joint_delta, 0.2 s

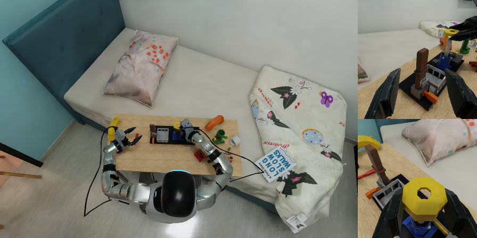R joints -63 -50 50 0 65 29 3, 390 5 252, 64 71 -30, 75 -66 2, 48. L joints -12 47 1 23 -55 -10 -62, 328 221 263, 68 -73 0, -73 -68 0, 59. Camera -105 -14 1226, 48 1 -87, 6 -100 2

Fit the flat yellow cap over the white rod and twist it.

R512506495506500476492456 L500500500500500500500501
